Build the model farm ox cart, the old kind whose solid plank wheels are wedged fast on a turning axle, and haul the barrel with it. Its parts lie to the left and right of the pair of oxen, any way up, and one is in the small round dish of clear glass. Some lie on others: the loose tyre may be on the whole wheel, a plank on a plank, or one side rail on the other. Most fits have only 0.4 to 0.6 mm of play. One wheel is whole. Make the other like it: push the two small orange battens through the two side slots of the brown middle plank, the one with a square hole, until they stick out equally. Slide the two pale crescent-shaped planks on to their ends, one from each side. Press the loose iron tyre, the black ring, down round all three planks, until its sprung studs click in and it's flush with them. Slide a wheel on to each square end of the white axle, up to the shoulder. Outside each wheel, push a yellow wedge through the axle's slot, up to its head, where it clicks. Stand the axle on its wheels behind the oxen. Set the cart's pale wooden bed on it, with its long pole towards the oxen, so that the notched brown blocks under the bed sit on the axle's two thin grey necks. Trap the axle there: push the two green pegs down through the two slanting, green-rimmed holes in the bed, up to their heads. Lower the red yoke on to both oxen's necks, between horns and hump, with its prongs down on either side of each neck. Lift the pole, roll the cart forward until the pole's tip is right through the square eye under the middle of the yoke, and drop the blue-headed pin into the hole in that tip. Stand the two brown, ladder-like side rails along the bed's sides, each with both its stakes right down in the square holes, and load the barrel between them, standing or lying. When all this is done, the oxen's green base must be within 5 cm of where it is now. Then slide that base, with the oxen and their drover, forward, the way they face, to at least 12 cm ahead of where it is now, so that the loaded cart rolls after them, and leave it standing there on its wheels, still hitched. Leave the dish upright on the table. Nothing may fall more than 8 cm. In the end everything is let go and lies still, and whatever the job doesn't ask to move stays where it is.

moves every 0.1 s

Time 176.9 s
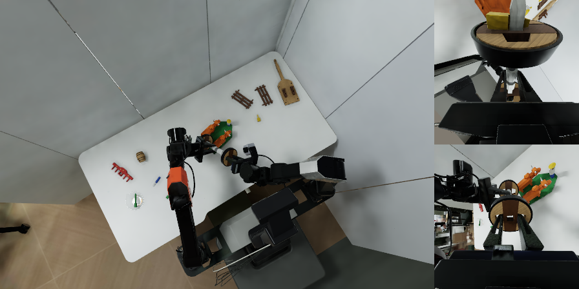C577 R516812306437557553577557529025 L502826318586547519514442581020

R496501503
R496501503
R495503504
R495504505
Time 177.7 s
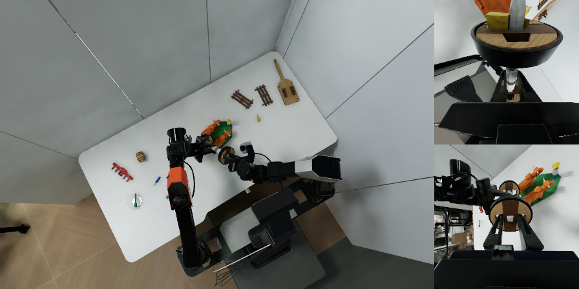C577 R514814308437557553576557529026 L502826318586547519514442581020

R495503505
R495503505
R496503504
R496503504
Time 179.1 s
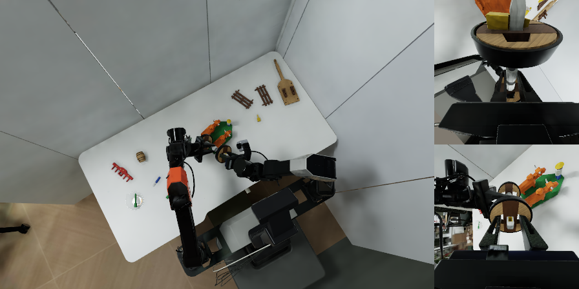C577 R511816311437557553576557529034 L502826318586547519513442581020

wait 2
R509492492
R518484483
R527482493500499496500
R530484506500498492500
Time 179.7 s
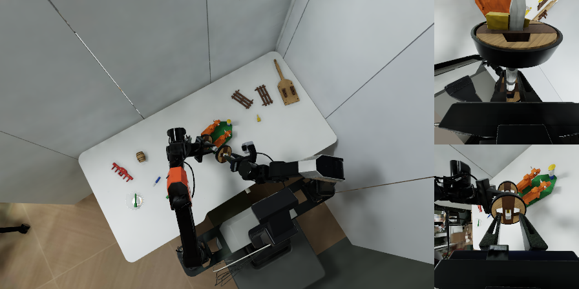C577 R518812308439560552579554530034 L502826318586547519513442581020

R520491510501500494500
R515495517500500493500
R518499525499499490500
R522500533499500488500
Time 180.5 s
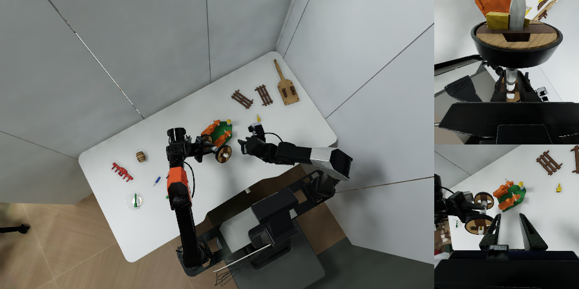C577 R532810326455574550589533532034 L502826318586547519513442581020

R515500524498501493500
R514501523497501494500
R518502526495500491500
R522500533495502491500
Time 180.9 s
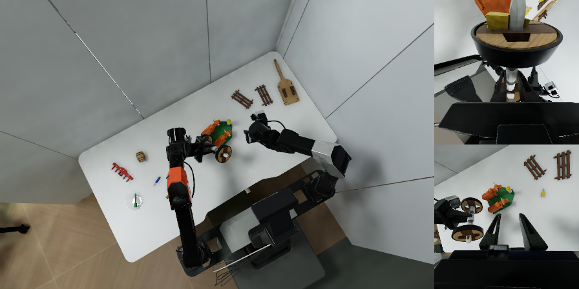C577 R539810336463581546592524531034 L502826318586547519513442581020

R515500524497502494500
R515501524496501495500
R518501526494500494500
R522501533494502493500
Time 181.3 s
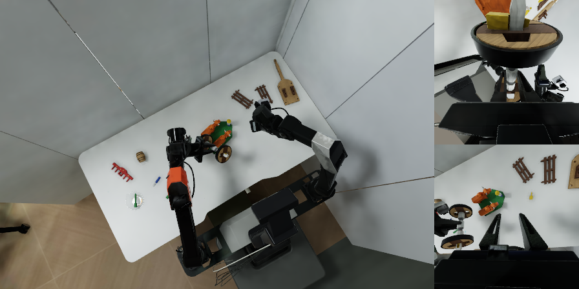C577 R546810346471586541594518529034 L502826318586547519513442581020

R515501523495501495500
R514502523495501496500
R518503526493500496500
R521503533492502496500
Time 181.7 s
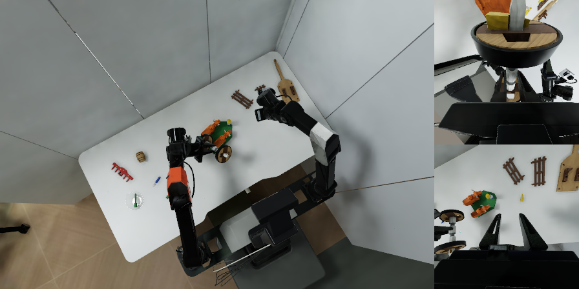C577 R552811356476591533595514529034 L502826318586547519513442581020

R515503524494502497500
R509516516494501496500
R508529511492500495500
R508536510491500494500
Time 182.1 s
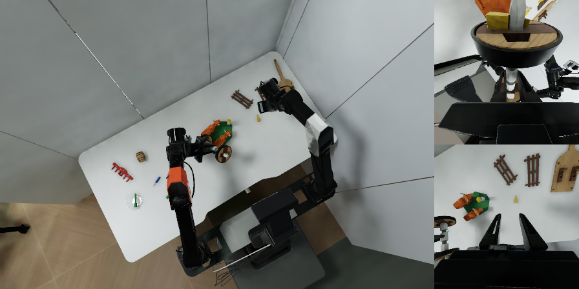C577 R556818363482595526596511527034 L502826318586547519513442581020

R507526506493501495500
R502525501494500496500
R500530499494500497500
R501537498493500496500
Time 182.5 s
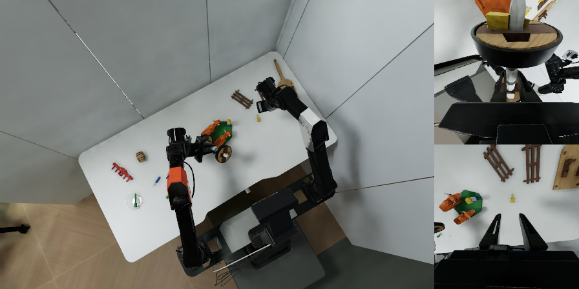C577 R558828365486597519596509525034 L502826318586547519513442581020

R502532497494500496500
R501533496494499495500
R500536497494500495500
R500537497493500495500
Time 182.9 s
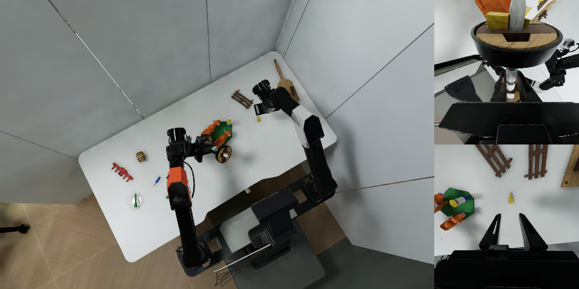C577 R558839365491599513597506525034 L502826318586547519513443581020

R500531496494499496500
R500526497495500497500
R500522498496500497500
R500519499497500497500
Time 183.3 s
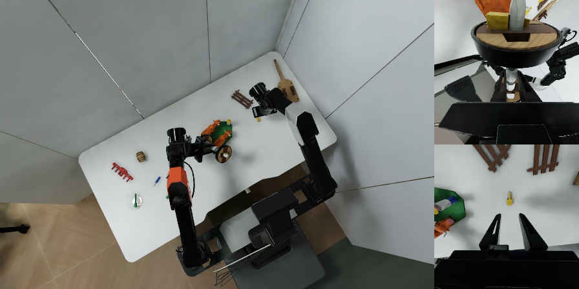C577 R558850364496600506597502525034 L502826318586547519513443581020

R500517499497500498500
R499514499
R500510500498500499500
R500508499
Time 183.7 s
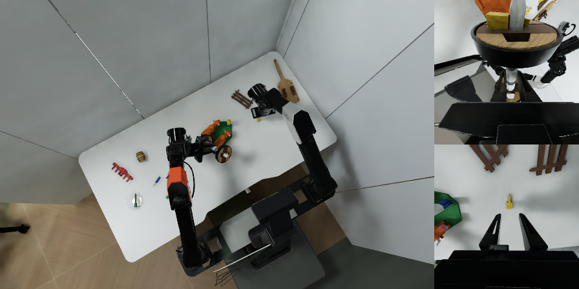C577 R558855364498600503597501525034 L502826318586547519513443581020

R500509499498500499500
R500509498
R500509499498500498500
R500506499
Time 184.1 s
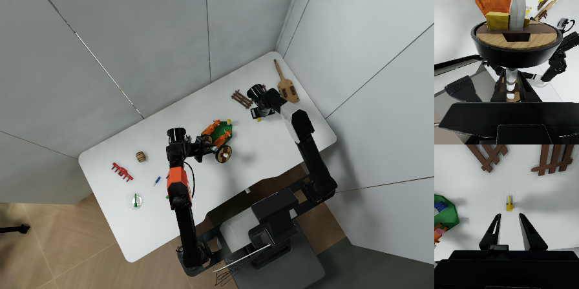C577 R558858364499600502597500525034 L502826318586547519513443581020

R499503498
R500500498
hold
hold
hold
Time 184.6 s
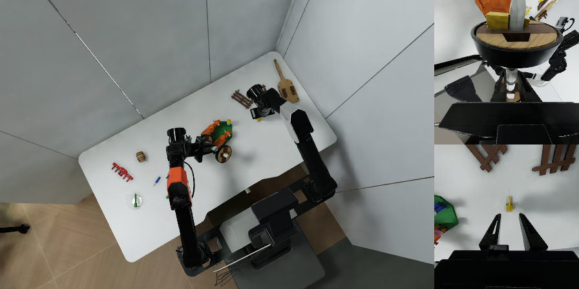C577 R558859364500600501597500525034 L502826318586547519513443581020

hold
hold
hold
R500507498
R500513498
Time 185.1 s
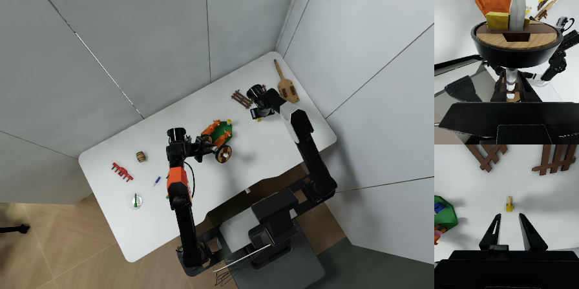C577 R558860364500600501597500525034 L502826318586547519513443581020

R501515497499501500500
R501514497
R501511497
R500507498
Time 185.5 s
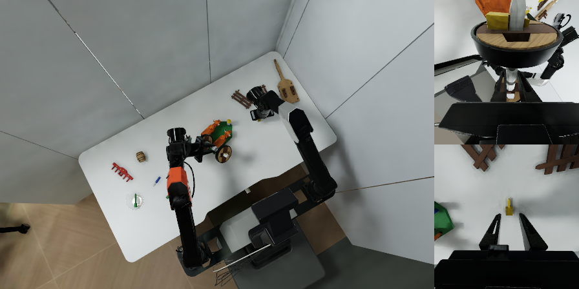C577 R558864364500600501597500524034 L502826318586547519513443581020

R500507498
R500508499
R501510499
R501510499
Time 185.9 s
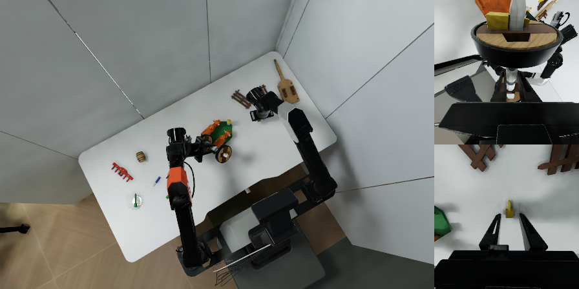C577 R558866364500600501597500524034 L502826318586547519513443581020

R501506499500500500466
R500503499500500500466
R500502499500500500481
R500501499500500500487
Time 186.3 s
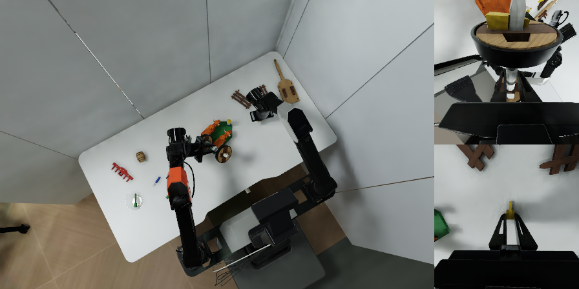C577 R558867363500600501597500524014 L502826318586547519513443581020

R500501500500500500487
R500501500499500500487
R500501500
hold
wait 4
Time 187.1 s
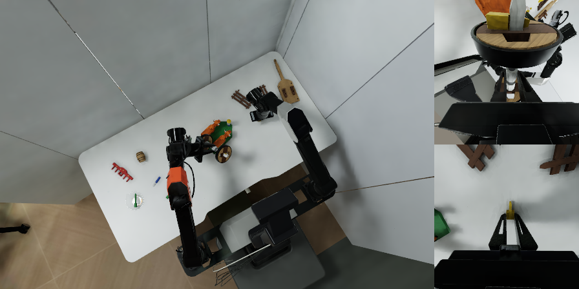C577 R558867363500600500597500524014 L502826318586547519513443581020

hold
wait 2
R499486498
R498471498
R496452498506494502490
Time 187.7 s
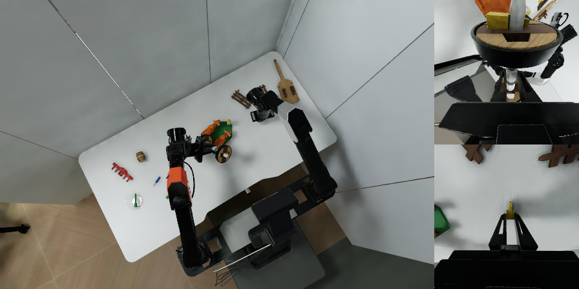C577 R559865362502600497597499524014 L502826318586547519513443581020

R492438498512488506490
R491429495514485507490
R492430494514485506490
R492432494514486506490
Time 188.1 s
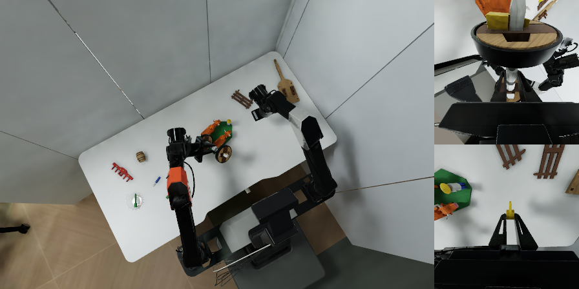C577 R555839360491599513590502544014 L502826318586547519513443581020

R493432493514486506490
R491435490515486505490
R488437487516486506490
R486451484514484504490
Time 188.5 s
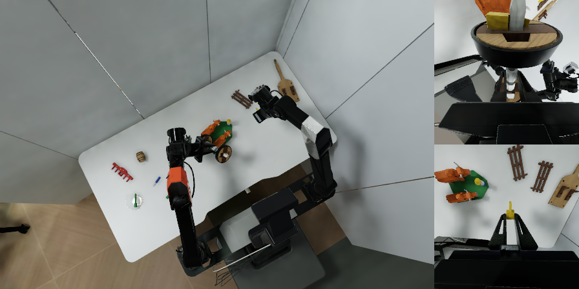C577 R552820357482595526580499560014 L502826318586547519513443581020

R487464483512484502490
R490477487511483499490
R493486490510482497490
R496490491509483496490
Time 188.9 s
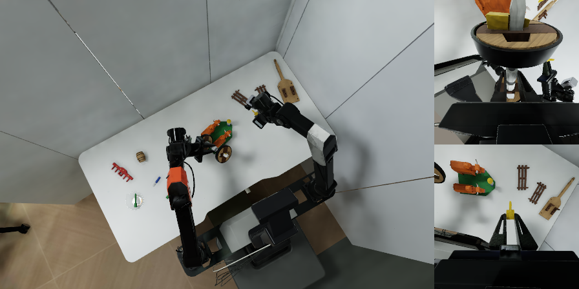C577 R547810351476591534560487579014 L502826318586547519513443581020

R496490491509484496490
R495490491509484496490
R494489491510483497490
R493491490510483497490
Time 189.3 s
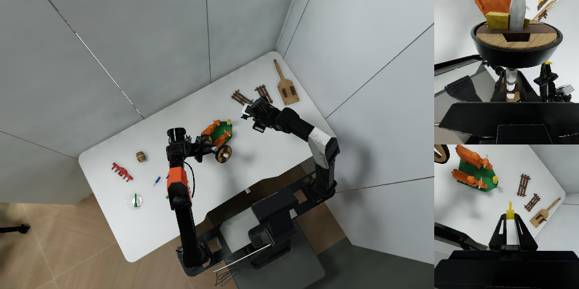C577 R544809348473589538537474589014 L502826318586547519513443581020

R494491489510483496490
R494492489510483496490
R493493489509484496490
R493494488510484496490
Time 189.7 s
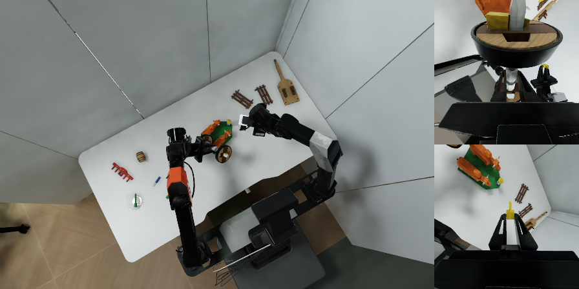C577 R541808344469586541512461591014 L502826318586547519513443581020

R493494488510484496490
R493494487510484496490
R492494487511484496490
R492495487511484496490
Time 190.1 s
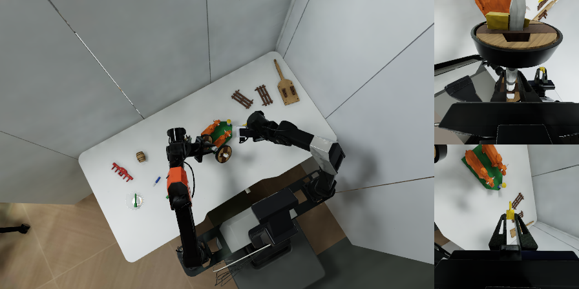C577 R537807340465583544487449585014 L502826318586547519513443581020

R492495487510484496490
R493495487510484496490
R493494487511484496490
R493494487511485496490
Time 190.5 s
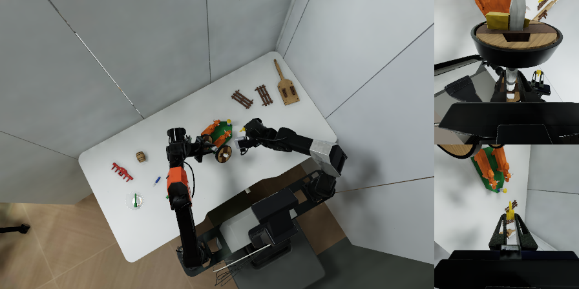C577 R534807335461580546466441573014 L502826318586547519513443581020

R493495488511485496490
R493495488512485496490
R493495488512485496490
R493495488511485496490
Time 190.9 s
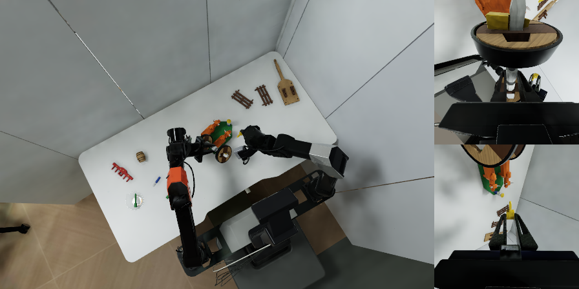C577 R530807330455575548444434550014 L502826318586547519513443581020

R494495489512485496490
R495494490512485496490
R495495490512486496490
R495494491513487496490
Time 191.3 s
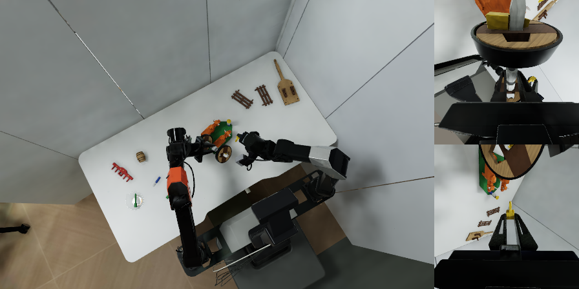C577 R527807327451572550431433528014 L502826318586547519513443581020

R495495491513486496490
R491495486512487497490
R489495483511489498490
R490496483508491499490
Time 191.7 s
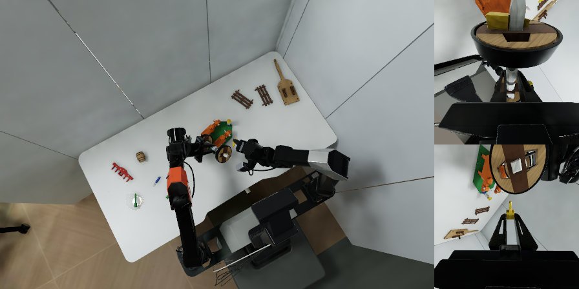C577 R523806321445566551424435501014 L502826318586547519513443581020

R493496487508492499490
R494496489510492499490
R495496490509493499490
R497496493506495500490
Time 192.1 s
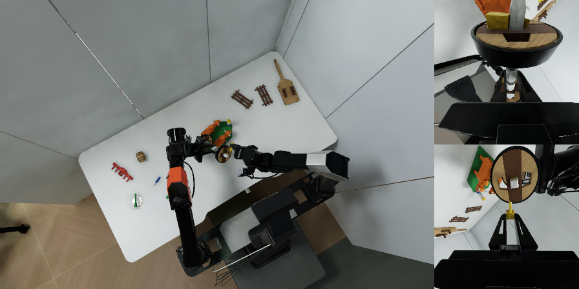C577 R520806317441562552423438486014 L502826318586547519513443581020

R497495495505496500490
R497496495506495500490
R497496494507495500490
R498497494507495500490
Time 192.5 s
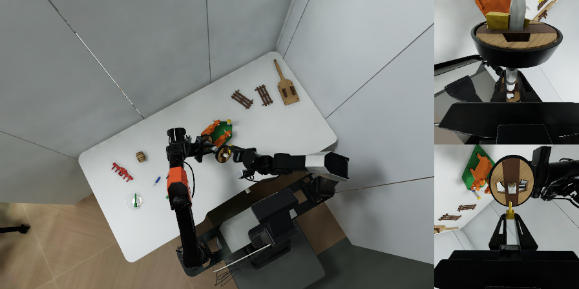C577 R518806315437558552424440475014 L502826318586547519513443581020

R498496495506496500490
R500496498503499500490
R501495499
R501495500
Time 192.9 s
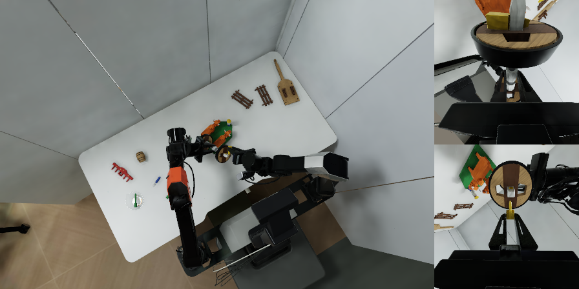C577 R517806314437557552424442471014 L502826318586547519513443581020

R502495500
R502495501
R502495501
R501497500
R501498500
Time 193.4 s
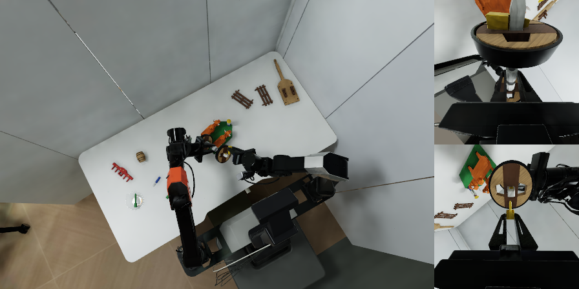C577 R517806314437557552424442471014 L502826318586547519513443581020

hold
hold
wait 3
R498501503
R496502505
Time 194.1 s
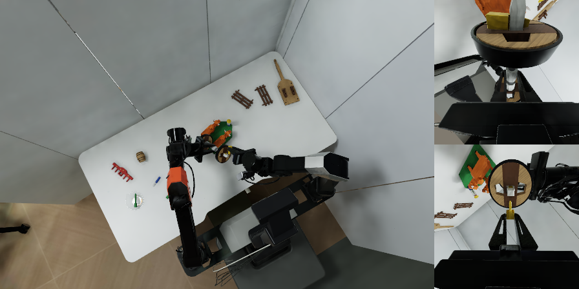C577 R517806314437557552424442471014 L502826318586547519513443581020

R495504506500500501490
R494503507
R496503506
R497505504
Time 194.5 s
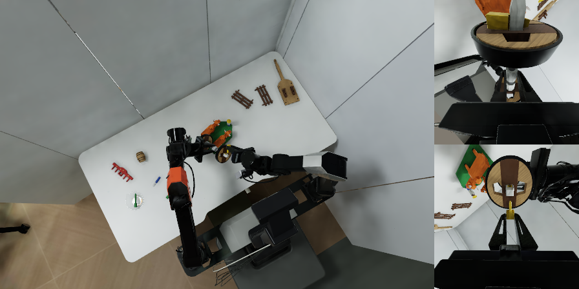C577 R516806316436556553425441471014 L502826318586547519513443581020

R497506502
R498505501
R499504501
R500503501
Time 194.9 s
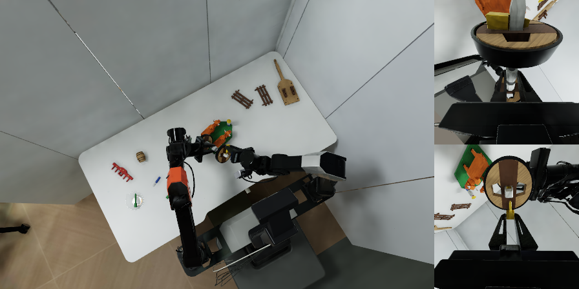C577 R515807316436556553425441471014 L502826318586547519513443581020

R500502501
R500502501
R500502501
R500502501
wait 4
R499502498
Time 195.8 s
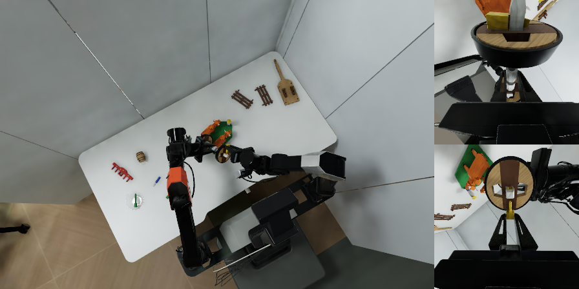C577 R515807316436556553425441471014 L502826318586547519513443581020

R498504496499500500490
R498504495
R499502497
R499501497
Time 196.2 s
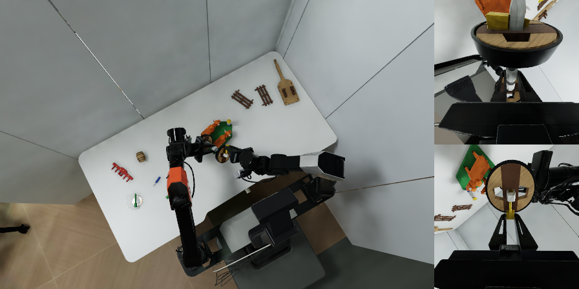C577 R515809316436556552424441471014 L502826318586547519513443581020

R499500498
R499500498
R500500498
R500499498
R500499498
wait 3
R500500498
R500501497
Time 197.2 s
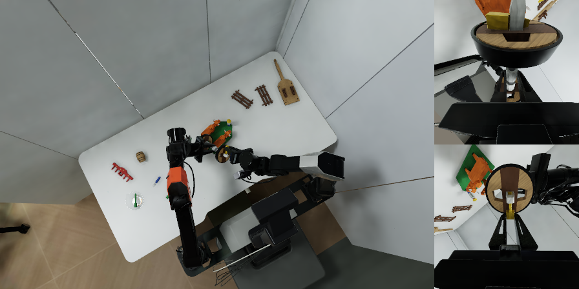C577 R514809315436556552425441471014 L502826318586547519513443581020

R499502497
R500503497
R500503496
R500503496
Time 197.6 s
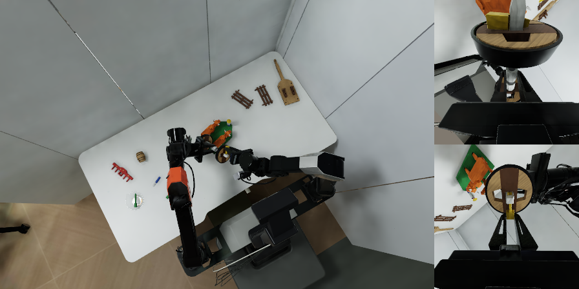C577 R515809315436556553425441472014 L502826317586547519514443581020

R499505494
R499507492
R499507492
R498507490
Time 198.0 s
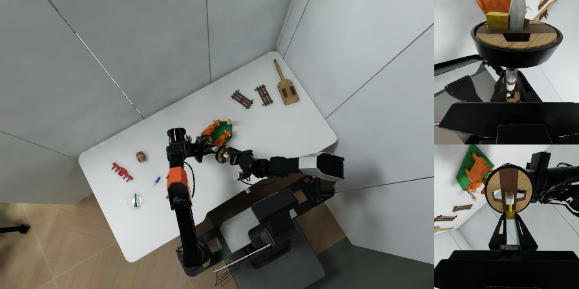C577 R515809314436554555425440472014 L502826317586547519514443581020

R498508488
R498509488499497498490
R500500500500500500490
R500500500
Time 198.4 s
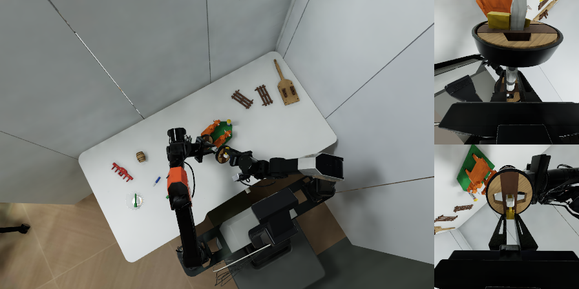C577 R514810314437554555425440473014 L502826317586547519514443581020

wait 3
R501497504
R501494509
R501496507
R501496505
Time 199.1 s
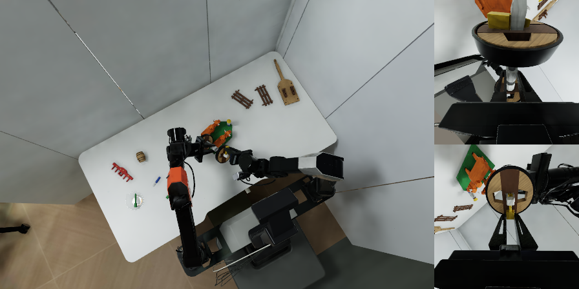C577 R515809315437555555424440473014 L502826318586547519514442581020

R501498502
R500499502
R500499502
R500499502
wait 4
R500501497501500499490
R500501494501499498490
R500501495
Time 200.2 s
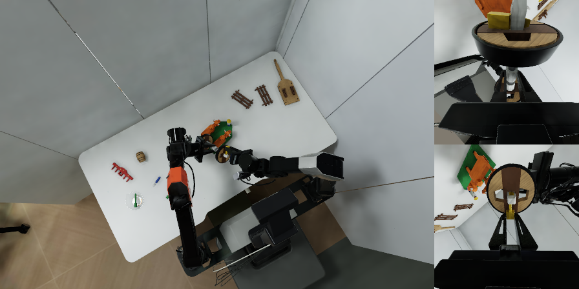C577 R515809315438556555424442472014 L502826318586547519514442581020

R499501495
R499503495
R499503495
R499503495
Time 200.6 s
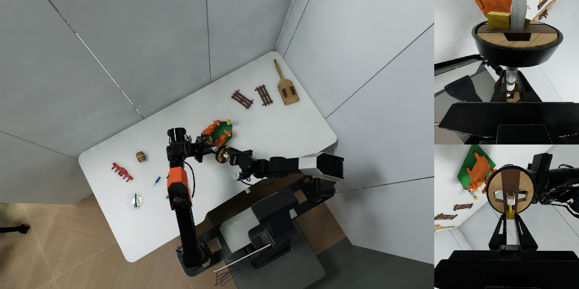C577 R515809314438555555424442472014 L502826317586547519514443581020

R499504493
R499506490
R499505491
R498506490
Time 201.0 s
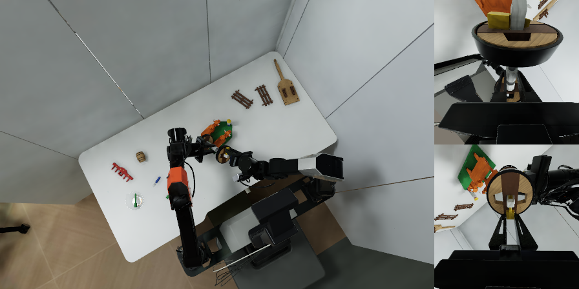C577 R515809313438555556424442472014 L502826317586547519514443581020

R498507490
R498506490
R499506489
R498507488
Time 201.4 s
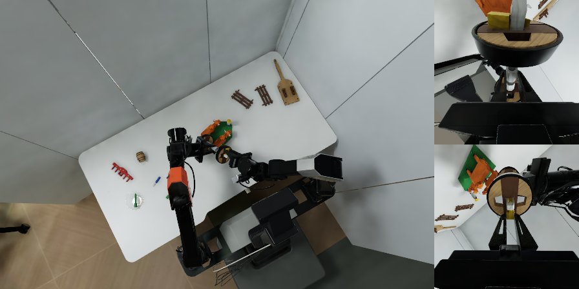C577 R515810312438554557424441473014 L502826317586547519514443581020

R498507488
R498506489
R499504491
R499503491
R499503491
R500500500500500500490
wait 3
R500500499498498499490
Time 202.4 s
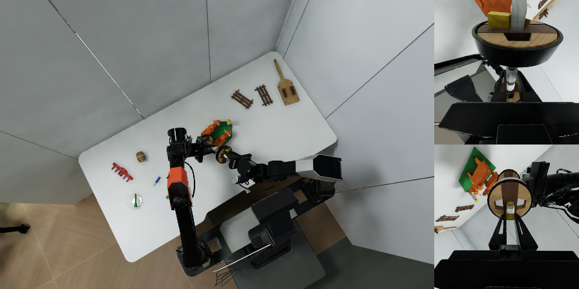C577 R514811311438554557424441473014 L502826317586547519514443581020

R500499500496495497490
R500502498497496497490
R500503496
R500503495
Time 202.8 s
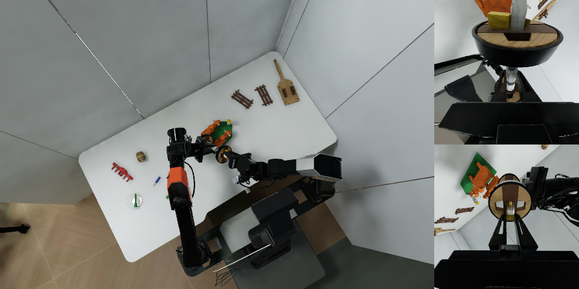C577 R514812311437557553423442472014 L502826317586547519514443581020

R500504493
R499505491
R499505492
R500504492
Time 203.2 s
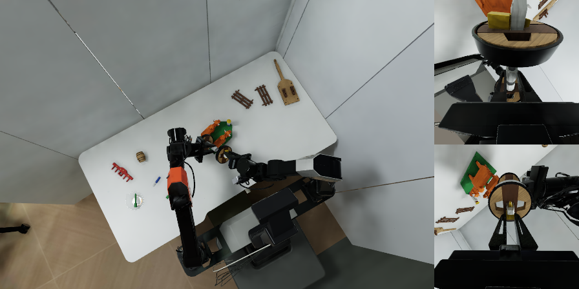C577 R514812311438556554423442473014 L502826317586547519514443581020

R500503493
R500503492
R500504492
R500504493
R500504493
R500504492
R500502497499499499490
R501500501500500500490
R501500500500499500514
R500501500500499499510
